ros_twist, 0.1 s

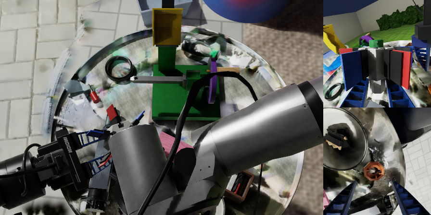R 228 65 68, 0 0 -100, -86 51 1, 73. L 348 133 115, 44 -90 -9, -88 -40 -26, 30. Camera 126 34 797, 41 1 -91, 3 -100 0

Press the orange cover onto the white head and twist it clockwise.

right_twist: {linear: {x: -0.006, y: -0.001, z: -0.025}, angular: {x: 0.00, y: 0.00, z: 0.00}}
right_gripper: {position: 0.074}
left_twist: {linear: {x: 0.000, y: 0.000, z: 0.000}, angular: {x: 0.00, y: 0.00, z: 0.00}}
left_gripper: {position: 0.000}
